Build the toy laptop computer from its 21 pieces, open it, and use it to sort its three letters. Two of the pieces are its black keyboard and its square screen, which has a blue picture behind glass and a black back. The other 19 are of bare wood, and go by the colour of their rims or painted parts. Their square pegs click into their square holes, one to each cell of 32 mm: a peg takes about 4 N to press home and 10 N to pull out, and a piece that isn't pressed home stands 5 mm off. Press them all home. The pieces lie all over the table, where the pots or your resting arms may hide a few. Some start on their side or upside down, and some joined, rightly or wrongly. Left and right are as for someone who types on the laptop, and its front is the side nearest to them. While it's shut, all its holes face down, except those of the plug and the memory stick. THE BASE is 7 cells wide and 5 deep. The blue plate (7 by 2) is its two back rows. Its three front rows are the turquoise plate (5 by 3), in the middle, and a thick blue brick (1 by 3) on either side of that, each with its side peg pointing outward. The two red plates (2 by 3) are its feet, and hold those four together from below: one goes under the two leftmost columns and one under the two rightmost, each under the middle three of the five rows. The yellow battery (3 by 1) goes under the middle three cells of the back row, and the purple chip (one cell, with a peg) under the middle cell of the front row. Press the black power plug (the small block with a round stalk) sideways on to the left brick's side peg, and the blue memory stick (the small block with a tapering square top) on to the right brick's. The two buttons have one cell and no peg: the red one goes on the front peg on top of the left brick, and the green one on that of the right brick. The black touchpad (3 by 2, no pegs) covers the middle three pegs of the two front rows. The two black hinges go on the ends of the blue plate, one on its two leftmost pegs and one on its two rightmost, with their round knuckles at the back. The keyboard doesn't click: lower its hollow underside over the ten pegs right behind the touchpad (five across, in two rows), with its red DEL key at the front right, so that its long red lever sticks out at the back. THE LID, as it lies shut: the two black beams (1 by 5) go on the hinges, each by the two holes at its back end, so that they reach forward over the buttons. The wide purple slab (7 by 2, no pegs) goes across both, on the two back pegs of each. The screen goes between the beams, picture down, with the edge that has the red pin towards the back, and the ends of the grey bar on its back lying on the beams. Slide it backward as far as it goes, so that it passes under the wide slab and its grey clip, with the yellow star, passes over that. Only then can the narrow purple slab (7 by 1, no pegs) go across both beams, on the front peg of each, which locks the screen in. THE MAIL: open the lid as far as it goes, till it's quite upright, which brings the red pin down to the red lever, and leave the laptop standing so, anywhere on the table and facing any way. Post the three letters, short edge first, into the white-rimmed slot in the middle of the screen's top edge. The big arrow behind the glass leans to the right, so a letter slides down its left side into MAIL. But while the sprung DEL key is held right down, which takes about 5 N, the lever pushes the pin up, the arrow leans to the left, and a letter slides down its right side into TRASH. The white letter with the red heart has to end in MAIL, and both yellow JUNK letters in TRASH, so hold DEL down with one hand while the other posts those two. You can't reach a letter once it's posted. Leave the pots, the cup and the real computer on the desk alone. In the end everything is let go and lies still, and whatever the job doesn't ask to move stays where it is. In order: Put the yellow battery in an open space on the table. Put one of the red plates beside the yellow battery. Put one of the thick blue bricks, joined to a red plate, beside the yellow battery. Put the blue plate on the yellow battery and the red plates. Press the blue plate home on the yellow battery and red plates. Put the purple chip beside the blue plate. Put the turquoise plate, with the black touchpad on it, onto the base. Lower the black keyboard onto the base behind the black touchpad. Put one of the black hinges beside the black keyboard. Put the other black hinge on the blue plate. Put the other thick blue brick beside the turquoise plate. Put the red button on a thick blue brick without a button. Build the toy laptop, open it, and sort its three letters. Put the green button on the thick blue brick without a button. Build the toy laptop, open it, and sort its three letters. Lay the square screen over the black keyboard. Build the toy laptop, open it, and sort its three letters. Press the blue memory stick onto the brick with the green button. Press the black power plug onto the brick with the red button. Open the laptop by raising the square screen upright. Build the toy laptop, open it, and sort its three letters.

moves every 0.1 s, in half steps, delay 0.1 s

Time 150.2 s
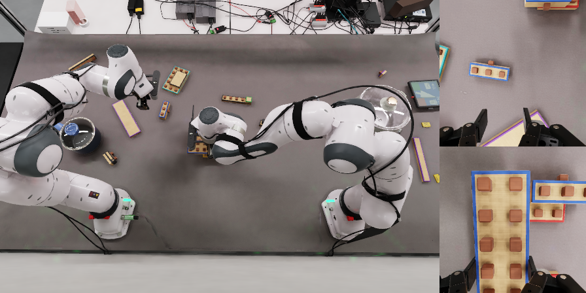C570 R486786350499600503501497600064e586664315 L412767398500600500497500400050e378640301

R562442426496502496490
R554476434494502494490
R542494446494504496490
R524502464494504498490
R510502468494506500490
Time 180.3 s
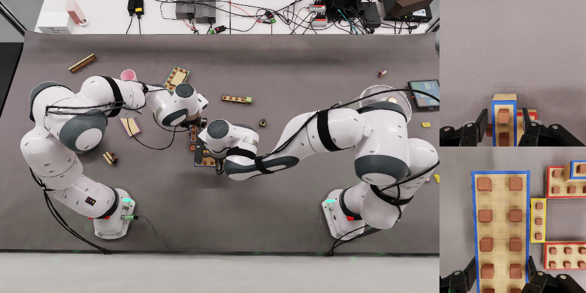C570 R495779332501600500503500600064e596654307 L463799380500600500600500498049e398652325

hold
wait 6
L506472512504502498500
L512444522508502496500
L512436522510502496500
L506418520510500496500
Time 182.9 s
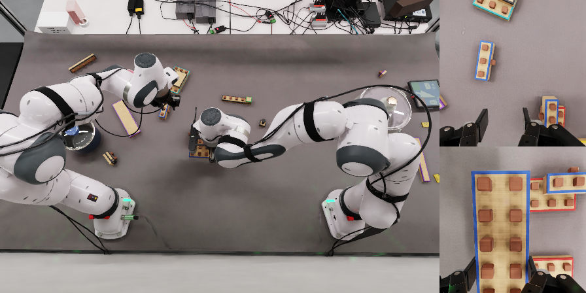C570 R488786345501600498505502600064e588661314 L433766392501600503600499500049e381641300

R492552536502496496490 L412502512490500504500
R490538526504494498490 L420506508490502504500
R488526520504494500490 L440506504492502504500
R486516516504496502490 L452506504494502502500
R486512514504496504490 L462504506
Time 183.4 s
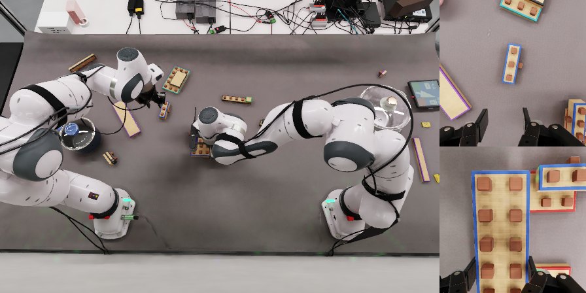C570 R488794349504600498504502600064e585666318 L419767395500600499600500500049e379640300

R486510514504496504490 L468504508
R486510514504496504490 L472504510
R486510512504498504490 L478504510
R486510512504498504490 L482504510498502502500
R486510512504498504490 L484502512
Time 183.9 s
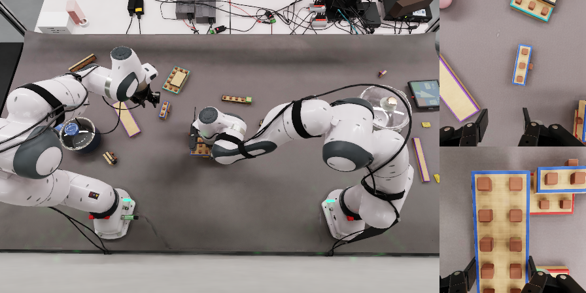C570 R488794350503600498504501600064e584667318 L414768396500600499600500499049e378640300

R486510512504498504490 L486502516502504502500
R486508512504498504490 L488500518
R486508510504498504490 L490500518
R488508510504498504490 L494502514
R488508510504498504490 L496502512
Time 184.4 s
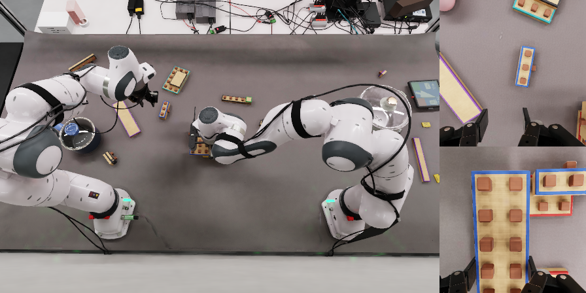C570 R487794350502600499504501600064e584667318 L412768397500600499600500498049e378640300

R490508508 L496502512
R490508508 L496502512
R492508508 L496502512
R492508508 L496502512
R492508508 L496502512
R492508508 L496502512
R492508508 L498502510
R494508506 L498502510
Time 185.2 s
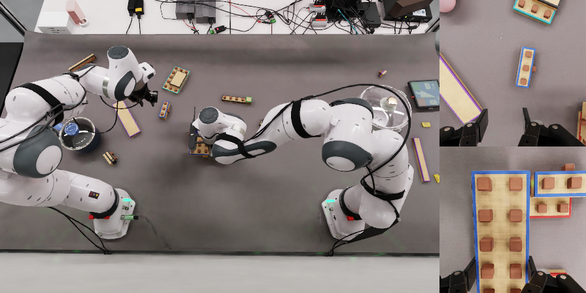C570 R486794351501600499504500600064e584667318 L412768397500600500600500498049e378640300

R496506502 L500502508
R496502500 L500502508
L500502508
L500502508
L500502508
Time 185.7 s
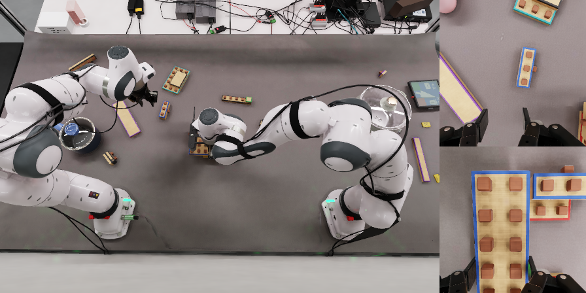C570 R486796351500600500503500600064e583668318 L411768398500600500600500498049e378640300

L502502508
L502502506
L502504504
L502504502
L502502502
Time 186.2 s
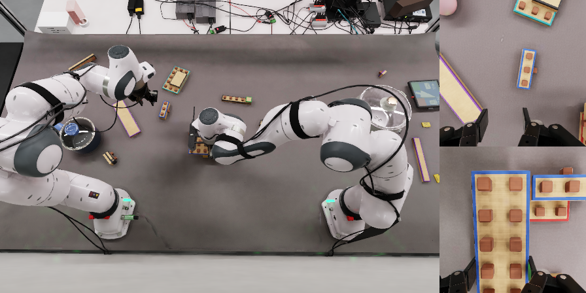C570 R486795351500600501503499600064e583668318 L411768398499600500600501497049e378640301

hold
hold
hold
hold
hold
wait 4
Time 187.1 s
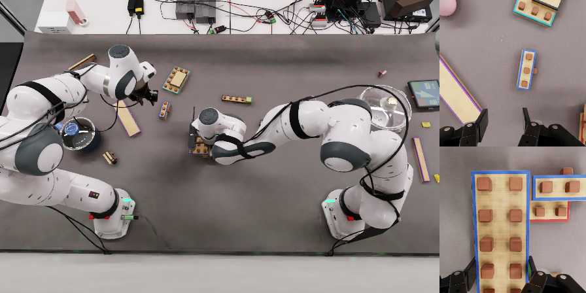C570 R486795351500600501503499600064e583668318 L412768399499600500600501497049e378641302

hold
hold
R504508496
R506516494500498498490
R506518494
